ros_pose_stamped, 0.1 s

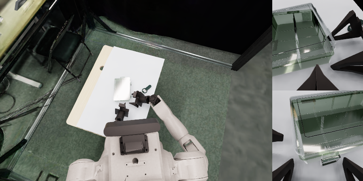R 492 3 21, 29 81 -51, 94 -34 0, 74. L 446 59 41, 87 -31 -38, -33 -94 0, 0. Camera 60 -12 1283, 37 -2 -93, -9 -100 -1
right_pose: {position: {x: 0.4921, y: 0.0025, z: 0.0207}, orientation: {x: -0.711, y: -0.500, z: -0.406, w: 0.283}}
right_gripper: {position: 0.0740}
left_pose: {position: {x: 0.4464, y: 0.0587, z: 0.0411}, orientation: {x: 0.819, y: -0.138, z: 0.549, w: 0.094}}
left_gripper: {position: 0.0000}

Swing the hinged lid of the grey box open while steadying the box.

right_pose: {position: {x: 0.4950, y: 0.0057, z: 0.0202}, orientation: {x: -0.711, y: -0.499, z: -0.407, w: 0.283}}
right_gripper: {position: 0.0699}
left_pose: {position: {x: 0.4489, y: 0.0572, z: 0.0395}, orientation: {x: 0.822, y: -0.135, z: 0.545, w: 0.096}}
